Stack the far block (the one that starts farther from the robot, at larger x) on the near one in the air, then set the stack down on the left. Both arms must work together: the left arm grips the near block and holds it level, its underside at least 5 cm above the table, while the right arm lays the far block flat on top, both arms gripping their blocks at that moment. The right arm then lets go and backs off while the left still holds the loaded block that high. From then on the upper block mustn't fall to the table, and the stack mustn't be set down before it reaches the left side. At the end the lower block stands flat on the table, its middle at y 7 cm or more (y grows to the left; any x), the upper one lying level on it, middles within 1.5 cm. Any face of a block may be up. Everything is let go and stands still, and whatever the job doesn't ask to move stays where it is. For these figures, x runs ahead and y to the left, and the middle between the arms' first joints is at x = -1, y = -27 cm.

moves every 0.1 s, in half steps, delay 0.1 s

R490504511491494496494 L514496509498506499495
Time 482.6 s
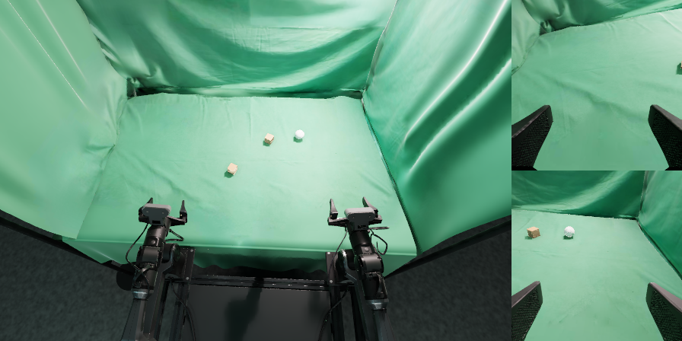C560 R573711343497531595600495505100 L421718347497533594598518496100

R483508521482490491494 L526492515499514497495
R472504555468482483492 L552484531499524493491
R462492584461474475494 L570474544499532488493
R455486618459470474491 L578468555500534487491
R453488637461468475494 L581466558500532487494
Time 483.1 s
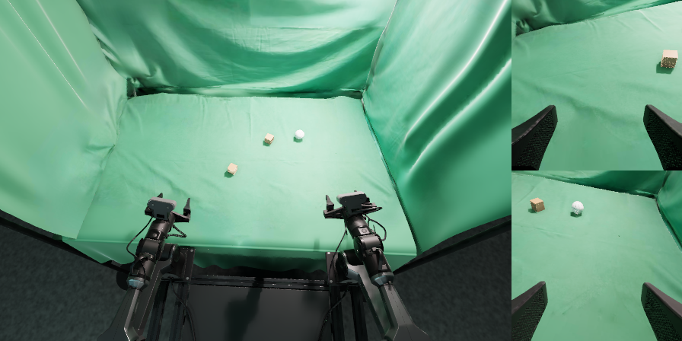C560 R568714351492554584598488516088 L428718352511538592597515482088

R446500645467466482491 L579472562500528487491
R441508647471466486493 L578478564501526485493
R437520641476466491491 L577488566500522487491
R435528637476466495494 L576494567500518487494
R426532628481462498492 L572504567500514491491
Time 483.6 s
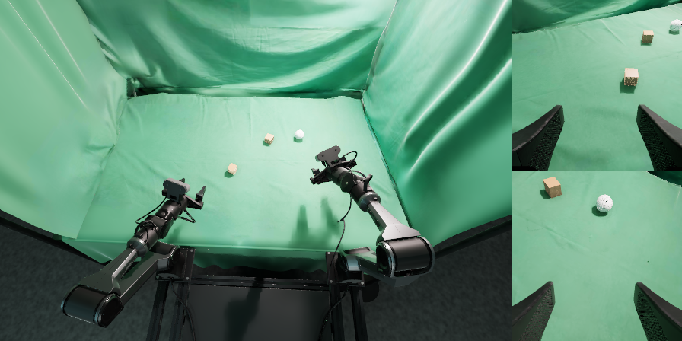C560 R556716381482574564590485542075 L445716363533540586592505462074

R418534625484462501494 L568510568500512491494
R410536619488460506491 L567520565501510494491
R404536614491458509493 L566526560501510494494
R396534608496454514491 L566534556502508496491
R391532603499450517494 L563538554504506497493
